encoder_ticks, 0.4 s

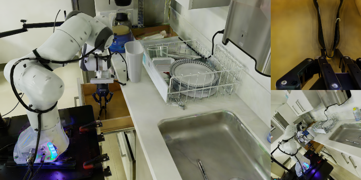R joints 39 64 23 -94 -37 115 6, 270 388 -136, -12 -57 -82, -97 23 -2, 24. Camera 157 -775 848, 21 77 -60, 96 -26 0
2486,2775,2309,975,1625,3361,2112,24

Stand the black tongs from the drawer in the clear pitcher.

2416,2545,2379,863,1704,3253,2059,0
